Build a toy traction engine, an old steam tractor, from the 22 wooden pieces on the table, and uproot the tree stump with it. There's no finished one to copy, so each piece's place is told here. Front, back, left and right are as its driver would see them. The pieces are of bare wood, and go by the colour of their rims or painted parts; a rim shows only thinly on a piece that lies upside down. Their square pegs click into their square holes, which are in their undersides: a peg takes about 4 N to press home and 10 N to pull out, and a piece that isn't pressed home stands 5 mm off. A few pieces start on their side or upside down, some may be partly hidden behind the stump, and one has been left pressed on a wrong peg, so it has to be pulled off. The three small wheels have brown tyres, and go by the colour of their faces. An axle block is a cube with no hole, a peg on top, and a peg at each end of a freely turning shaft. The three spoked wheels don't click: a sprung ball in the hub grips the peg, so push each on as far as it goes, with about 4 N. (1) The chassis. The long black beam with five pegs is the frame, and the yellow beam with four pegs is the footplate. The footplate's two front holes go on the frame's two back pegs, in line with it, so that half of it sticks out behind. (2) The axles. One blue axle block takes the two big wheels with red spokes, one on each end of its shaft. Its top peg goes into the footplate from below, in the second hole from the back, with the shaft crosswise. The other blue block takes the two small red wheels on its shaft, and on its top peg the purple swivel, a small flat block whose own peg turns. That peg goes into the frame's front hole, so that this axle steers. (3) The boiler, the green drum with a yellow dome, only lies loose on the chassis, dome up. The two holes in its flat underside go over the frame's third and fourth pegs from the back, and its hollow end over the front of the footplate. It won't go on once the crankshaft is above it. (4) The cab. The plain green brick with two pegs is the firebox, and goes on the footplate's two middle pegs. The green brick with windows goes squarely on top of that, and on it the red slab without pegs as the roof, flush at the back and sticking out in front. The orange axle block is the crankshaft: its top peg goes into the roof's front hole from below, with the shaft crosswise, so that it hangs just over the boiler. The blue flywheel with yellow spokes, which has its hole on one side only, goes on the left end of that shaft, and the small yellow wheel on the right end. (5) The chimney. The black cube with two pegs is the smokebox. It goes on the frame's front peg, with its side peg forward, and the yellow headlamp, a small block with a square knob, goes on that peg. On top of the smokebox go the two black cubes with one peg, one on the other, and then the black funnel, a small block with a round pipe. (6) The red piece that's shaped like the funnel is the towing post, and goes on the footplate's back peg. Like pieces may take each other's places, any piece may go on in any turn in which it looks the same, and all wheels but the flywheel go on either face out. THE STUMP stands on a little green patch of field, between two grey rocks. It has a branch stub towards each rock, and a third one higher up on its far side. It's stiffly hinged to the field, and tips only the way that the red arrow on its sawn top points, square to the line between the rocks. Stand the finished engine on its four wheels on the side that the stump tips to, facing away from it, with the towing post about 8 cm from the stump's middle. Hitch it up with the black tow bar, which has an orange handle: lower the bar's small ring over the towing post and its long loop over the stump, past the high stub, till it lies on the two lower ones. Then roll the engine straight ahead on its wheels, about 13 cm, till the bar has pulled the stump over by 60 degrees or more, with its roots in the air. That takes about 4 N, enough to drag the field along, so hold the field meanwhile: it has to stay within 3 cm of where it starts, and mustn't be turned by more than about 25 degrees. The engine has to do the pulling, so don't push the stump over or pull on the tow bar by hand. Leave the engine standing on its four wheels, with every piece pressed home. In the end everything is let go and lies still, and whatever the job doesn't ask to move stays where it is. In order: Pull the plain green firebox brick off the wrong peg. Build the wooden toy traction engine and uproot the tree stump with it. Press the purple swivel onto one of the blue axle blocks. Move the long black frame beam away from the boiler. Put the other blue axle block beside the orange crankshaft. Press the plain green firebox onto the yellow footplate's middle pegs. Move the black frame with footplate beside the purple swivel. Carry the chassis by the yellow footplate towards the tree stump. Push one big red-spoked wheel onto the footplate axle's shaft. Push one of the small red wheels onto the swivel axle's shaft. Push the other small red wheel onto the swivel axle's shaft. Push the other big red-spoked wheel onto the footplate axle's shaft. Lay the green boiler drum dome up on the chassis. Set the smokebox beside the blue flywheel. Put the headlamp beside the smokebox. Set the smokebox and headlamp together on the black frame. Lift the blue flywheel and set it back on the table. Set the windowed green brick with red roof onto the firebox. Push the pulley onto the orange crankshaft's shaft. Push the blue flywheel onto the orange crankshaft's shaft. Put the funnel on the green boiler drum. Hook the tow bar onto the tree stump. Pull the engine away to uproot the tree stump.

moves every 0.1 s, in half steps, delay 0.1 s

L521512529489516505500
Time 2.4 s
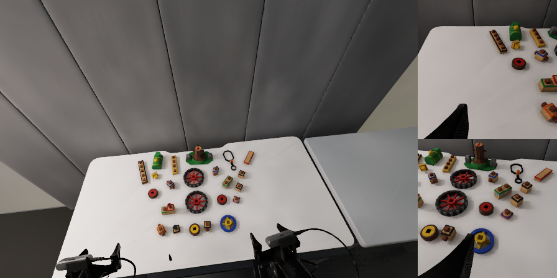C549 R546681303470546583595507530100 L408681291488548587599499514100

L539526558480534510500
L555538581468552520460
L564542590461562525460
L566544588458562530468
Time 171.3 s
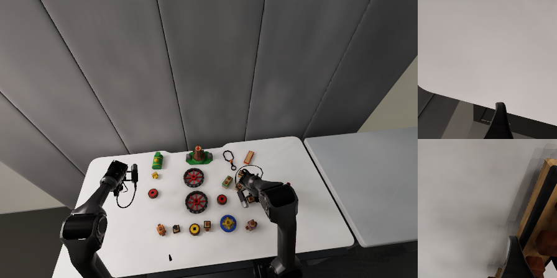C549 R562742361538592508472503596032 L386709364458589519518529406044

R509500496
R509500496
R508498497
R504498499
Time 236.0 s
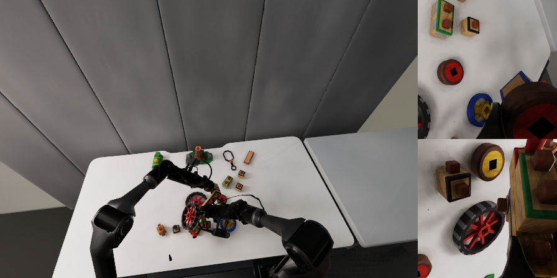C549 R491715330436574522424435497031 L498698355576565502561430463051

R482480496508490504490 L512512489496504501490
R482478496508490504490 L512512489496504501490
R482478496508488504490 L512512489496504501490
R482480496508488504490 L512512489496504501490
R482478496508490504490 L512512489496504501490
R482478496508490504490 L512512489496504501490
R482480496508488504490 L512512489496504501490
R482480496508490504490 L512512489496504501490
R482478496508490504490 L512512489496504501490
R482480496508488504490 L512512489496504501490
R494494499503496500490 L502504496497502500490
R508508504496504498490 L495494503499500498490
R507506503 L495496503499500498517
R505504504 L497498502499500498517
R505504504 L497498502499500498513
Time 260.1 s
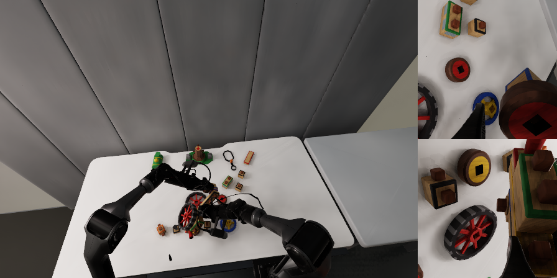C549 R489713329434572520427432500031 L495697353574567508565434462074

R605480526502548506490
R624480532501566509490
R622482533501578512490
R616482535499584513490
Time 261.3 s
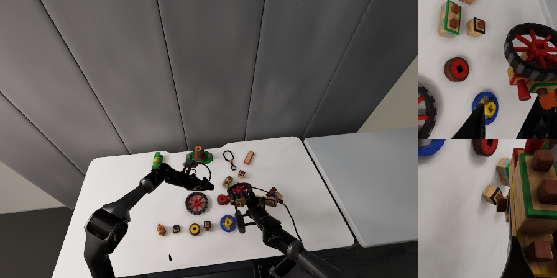C549 R541704340487566574479425563031 L496697353574567508564433462074

R622468526499582513490 L487490499
R633468528503582510490 L473478497
R619472526502566506490 L458462493
R604478522502550503490 L446446490
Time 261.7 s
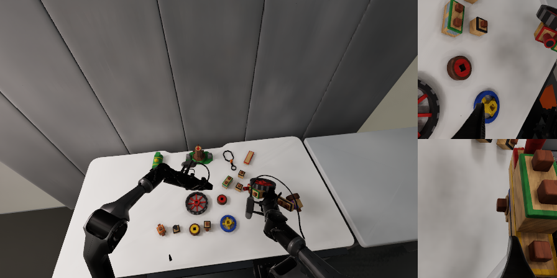C549 R561699344516566573513425565031 L493697353574567508565433464074

R560488516500526500490 L489502498507510517500
R524494513502510499490 L533566506513518535500
R504496512 L569618514526532560500
R497498512 L583646520533538577500
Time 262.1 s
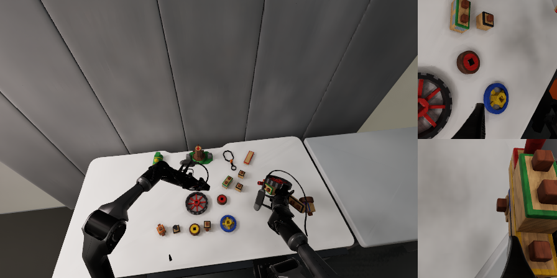C549 R572698345528566570524425561031 L493699353566575505569442455074

R495498511 L583650527541540581500
R495498511 L580648529544538582500
R495496511 L566622524535528559500
R496496508 L551596520525516541500
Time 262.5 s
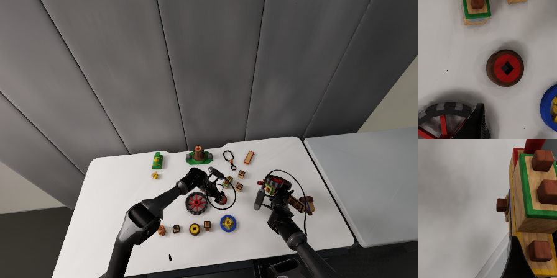C549 R571698345528566570524425561031 L507727355529595511570486430074

R496496505 L528550515514506520500
L513512515509500506500
L505490511506498501500
L507484510506498498500
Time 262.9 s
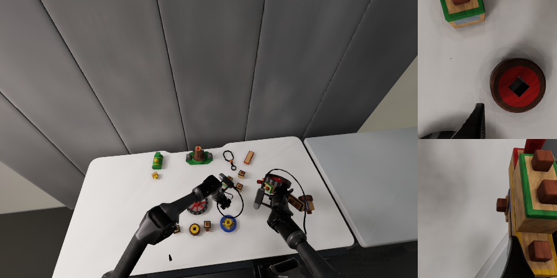C549 R571697346528565570524424561031 L511738356517597515566500425074

L506486508
L506488505
L505488504
L507490503
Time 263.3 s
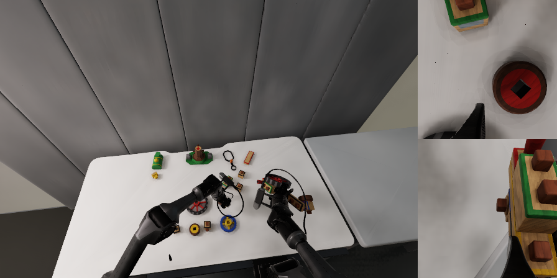C549 R571697346528565570524424561031 L511737357517597516567501426074

L506492501
L504494502
L501496502
hold
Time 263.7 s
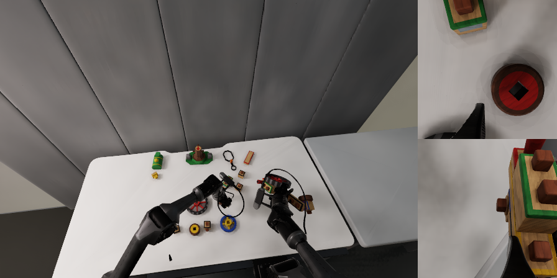C549 R571697346528565570524424561031 L512737357517597517567501426074

hold
L501514509
L504528519503500498500
L505544521
L504560519
L500558514
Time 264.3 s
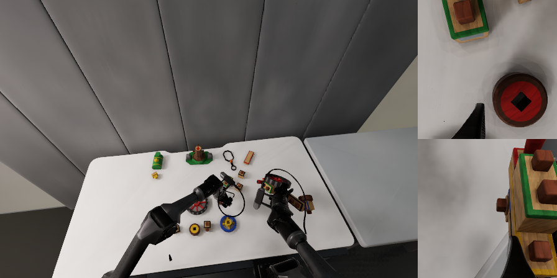C549 R571697346528565570524424561031 L513739359519596518567501426074

L499548513
L498532511
L499518508
L497512507
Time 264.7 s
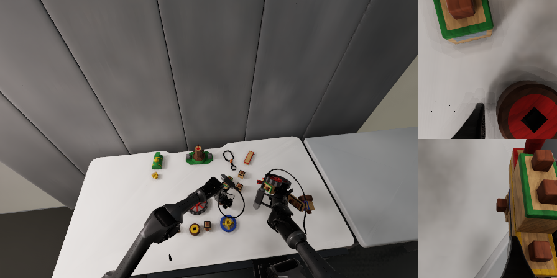C549 R571697346528565570524424561031 L514745360518597518567501426074

L496512505
L496512505
L495512503
L495510503498500501460
L495508503498500501460
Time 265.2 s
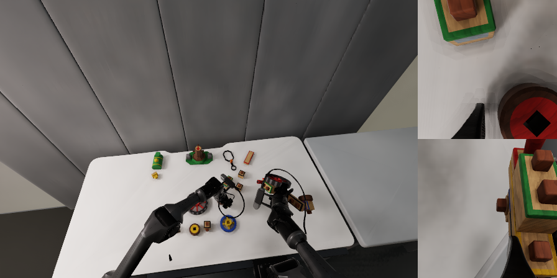C549 R571697346528565570524424561031 L514746360519597518568501426067

L497504502500500500460
L497502500498500501460
L498504497498500501460
L498502497498500501460
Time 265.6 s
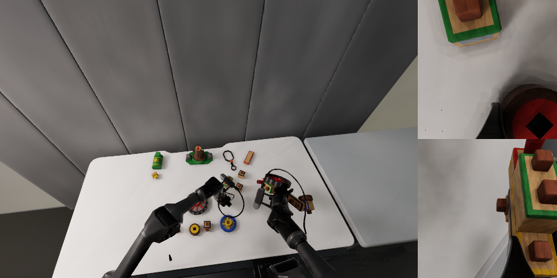C549 R571697346528565570524424561031 L514746361519596519567501426051

L498502497
hold
L498502497
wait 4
L500482497
L503464493
L488430467483470490490
L477398440470440479490
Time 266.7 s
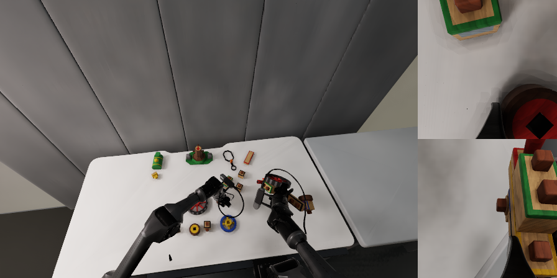C549 R571697346528565570524424561031 L512745360516597516568501427051

L477386430460410467490
L481392435455396461490
L484408443452392460490
L486418446451390462490
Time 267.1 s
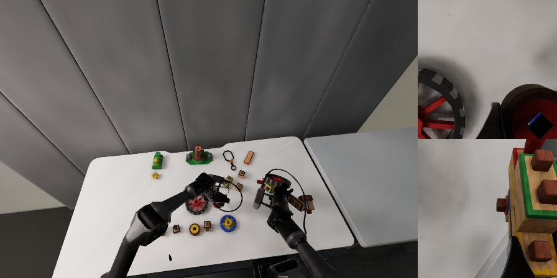C549 R571697346528565570524424561031 L507730349524597505592479467051

R471494504494510516490 L491422453451390462490
R441486510492520533490 L492422454451390462490
R416488513486532552490 L491420457452390460490
R405498511480540566490 L491418457452388463490
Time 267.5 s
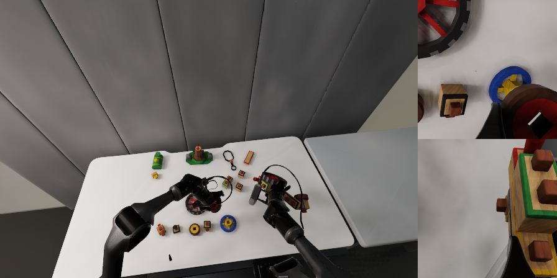C549 R565695348525570567535429561031 L503719340540592498587463533051

R401508509477544571490 L489412454452388463490
R398514509476546573490 L488410449451390462490
R399518510476548573490 L481396440452396460490
R400520512476548573490 L476386429454400459490
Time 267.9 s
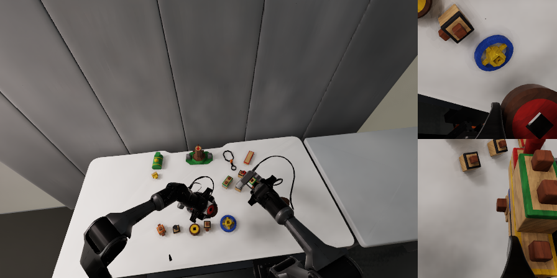C549 R549695351511584553572456554031 L499707331555584503544468584051

R400520515476546573490 L498422452469434470490
R400520518476546573490 L519466479484464482490
R399524520476548573490 L523492498496486491490
R395526526478548572490 L514498502501494494490
